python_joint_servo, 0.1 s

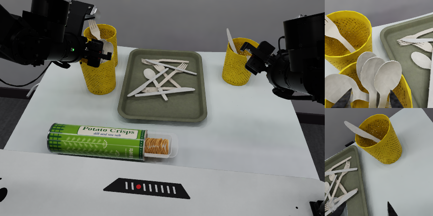R joints 29 53 18 0 19 46, 280 -219 167, 82 8 -57, -23 -86 -46, 39. L joints -19 91 30 29 0 0, 375 166 124, 77 -28 -57, -34 -94 0, 35. Camera -166 -13 507, 68 0 -73, 4 -100 3
right.servo_j([0.497, 0.928, 0.319, 0.002, 0.331, 0.797])
right.gripper.move(0.039)
left.servo_j([-0.325, 1.597, 0.528, 0.513, -0.009, 0.001])
left.gripper.move(0.035)

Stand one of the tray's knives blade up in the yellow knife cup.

right.servo_j([0.540, 1.106, 0.449, -0.086, 0.327, 0.989])
left.servo_j([-0.327, 1.420, 0.537, 0.289, -0.011, 0.002])
left.gripper.move(0.036)
